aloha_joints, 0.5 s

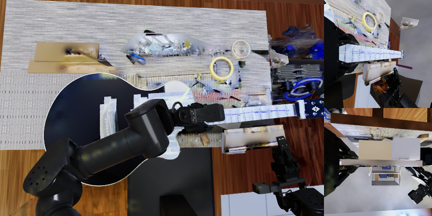R joints 10 -78 72 -129 21 47 -66, 278 -298 103, 99 17 0, 0 0 100, 18. L joints -38 41 -63 -121 36 50 -26, 356 -40 108, 6 -73 -68, -100 -10 1, 53. Camera 292 194 869, 13 -9 -99, 0 -100 9
[-0.669, 0.720, -1.098, -2.109, 0.633, 0.873, -0.455, 0.49, 0.183, -1.369, 1.252, -2.251, 0.363, 0.818, -1.156, 0.17]

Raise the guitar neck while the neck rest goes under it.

[-0.668, 0.750, -1.064, -2.140, 0.660, 0.858, -0.461, 0.10, 0.183, -1.369, 1.252, -2.251, 0.364, 0.817, -1.156, 0.00]
